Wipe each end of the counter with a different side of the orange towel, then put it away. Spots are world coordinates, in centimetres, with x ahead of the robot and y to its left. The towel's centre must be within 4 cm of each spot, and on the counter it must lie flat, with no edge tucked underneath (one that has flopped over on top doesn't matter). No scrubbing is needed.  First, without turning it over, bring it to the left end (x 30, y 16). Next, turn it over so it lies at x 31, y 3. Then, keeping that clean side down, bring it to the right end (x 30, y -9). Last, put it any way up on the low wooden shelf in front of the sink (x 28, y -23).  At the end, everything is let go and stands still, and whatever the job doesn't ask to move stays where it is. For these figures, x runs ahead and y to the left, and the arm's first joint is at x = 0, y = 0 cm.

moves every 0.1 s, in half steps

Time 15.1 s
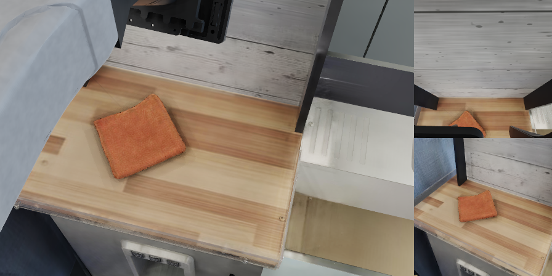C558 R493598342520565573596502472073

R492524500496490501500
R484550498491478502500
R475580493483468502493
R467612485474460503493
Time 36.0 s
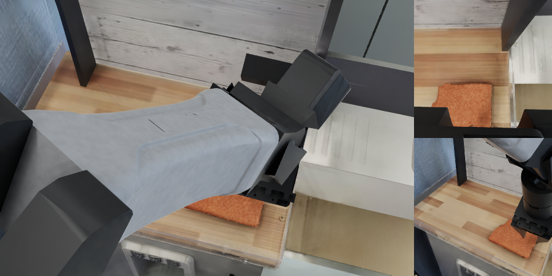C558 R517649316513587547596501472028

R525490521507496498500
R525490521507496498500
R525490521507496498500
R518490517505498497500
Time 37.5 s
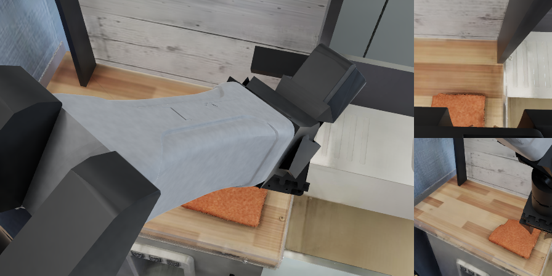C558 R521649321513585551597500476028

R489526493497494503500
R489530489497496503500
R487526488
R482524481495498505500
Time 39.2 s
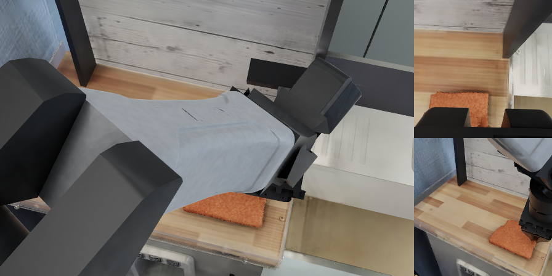C558 R519653319510586550597501478008

R500498500501500498492
R499498502501500498492
R503496503502500499492
R502454494498502485492
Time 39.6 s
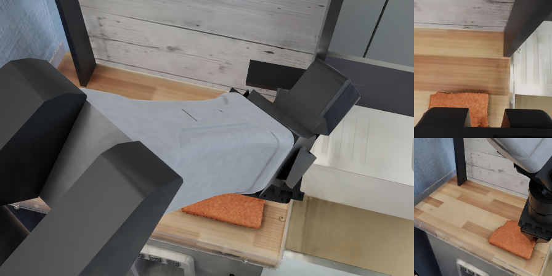C558 R519653318510586549597502478008

R502412486495502472492
R511370484495504459492
R525348492499504452492
R545338502500508454492
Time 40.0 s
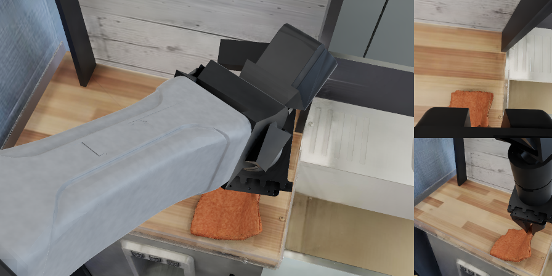C558 R516637313520587544597488479008

R558332508501508459492
R573366505504508470492
R581402501506506479492
R570470494504504486492
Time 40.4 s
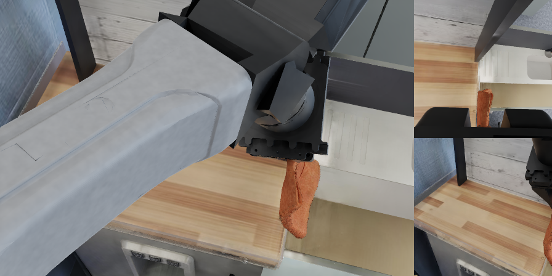C558 R526619313533583544594476474008

R555524496501502490492
R531564502499498498492
R505594495494498507492
R495600495494498513492
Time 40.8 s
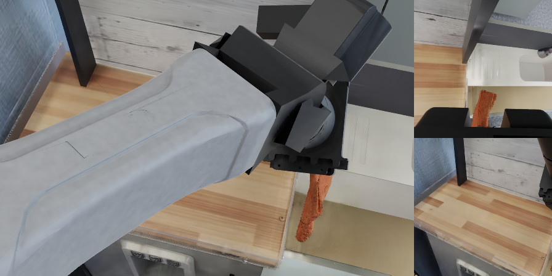C558 R531628313536582545593474473008

R497596497499498518492
R500592500502498521492
R500580500504498522492
R509562496506496531492
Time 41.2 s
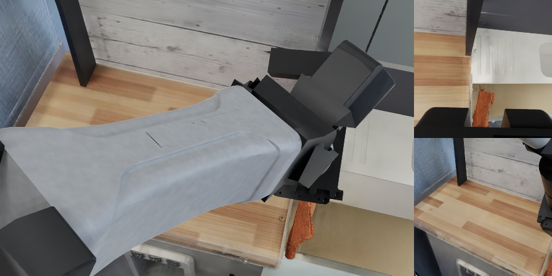C558 R531642312528585545595484472008

R526546497512496541492
R552528500515496544492
R575506514522494541492
R589498524527492536492
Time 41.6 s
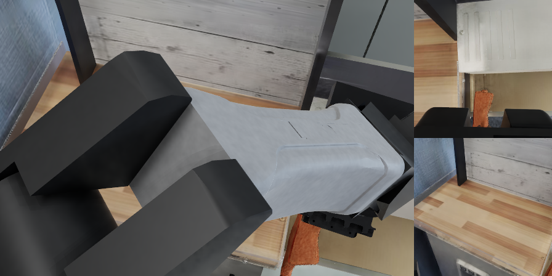C558 R537650307504589546594511469008

R591506523529492537492
R585526521528492535492
R584538519526494532492
R561528519522494518492
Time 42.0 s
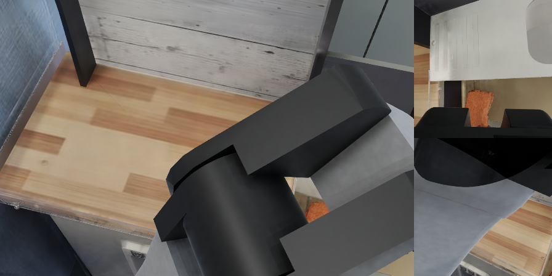C558 R548656307484583554588536471007

R556536515518494509492
R551546512514494504492
R545542510510496503492
R534552503506498502492
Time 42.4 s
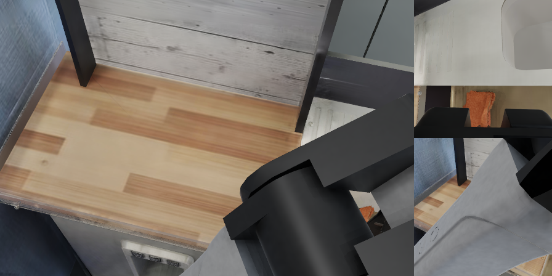C558 R553663307478579558586543474007

R534558503505498497492
R532544505505500495516
R526526503503500497516
R520510503503500497515
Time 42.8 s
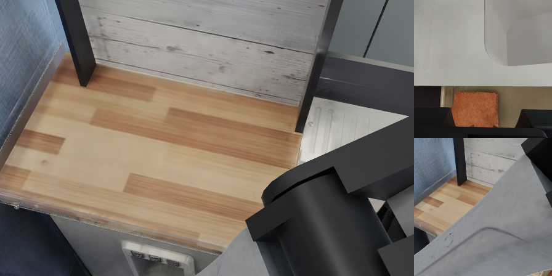C558 R554669307478578559586543475025

R519508505
R519506505
R519506505
R515504504
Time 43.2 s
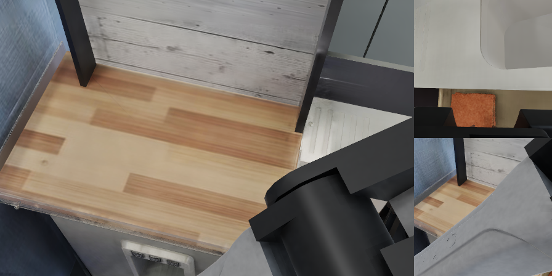C558 R556670308479578559587543475024

R512502501
R511476497497500489507
R513450491495500482507
R504422485491500473519
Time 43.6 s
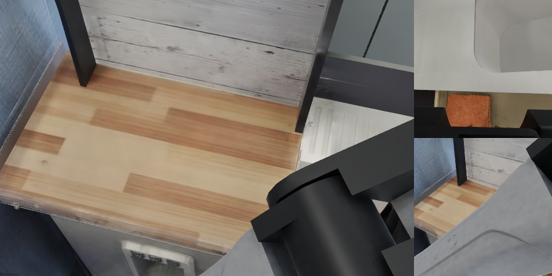C558 R557669307482579559588539475035

R494396478487500465514
R482388474485498463521
R472398472483500464512
R458414472481500470521
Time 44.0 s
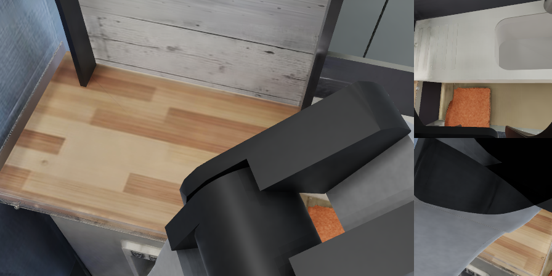C558 R558652304498583556594520474064

R451422474479500471512
R464448480482500481507
R477470485489502489500
R480492488490504497500
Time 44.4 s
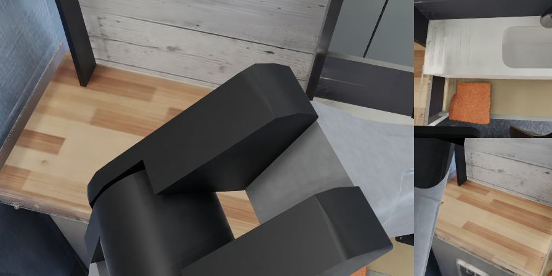C558 R555644302506585552596509475074

R476500489492504500500
R477498492494504500500
R477496494496502501500
R484490498
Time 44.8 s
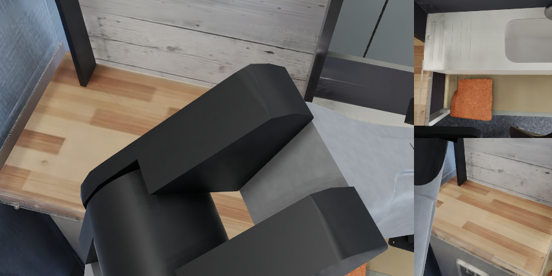C558 R554645301506587549596509473074

R492488500
R494494500
R492500498
R494504498
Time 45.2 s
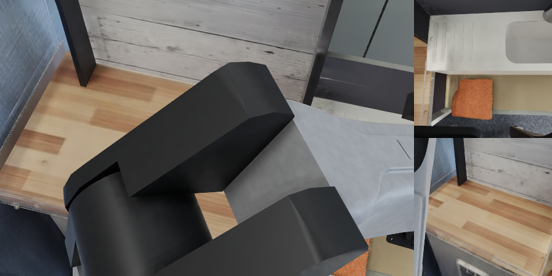C558 R553644301507587549596508473074

R496502499
hold
hold
hold
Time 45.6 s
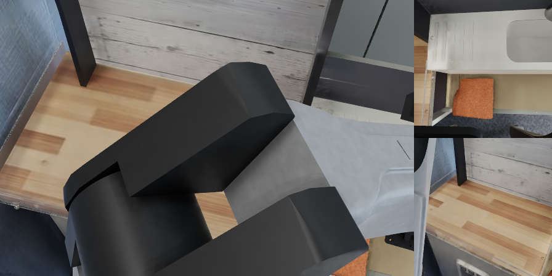C558 R553644301506587549596508473074

hold
hold
hold
hold
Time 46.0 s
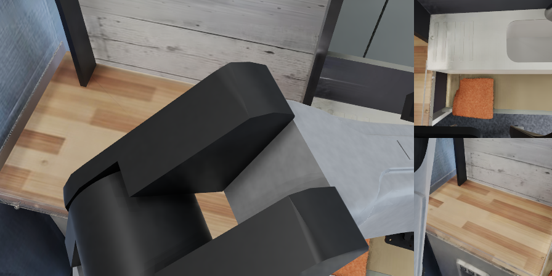C558 R553644301506587549596508473074

hold
hold
hold
hold
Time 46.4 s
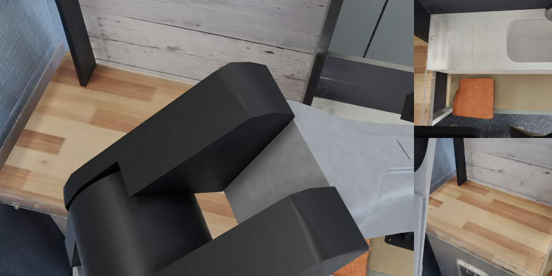C558 R552644301506587549596508473074

done
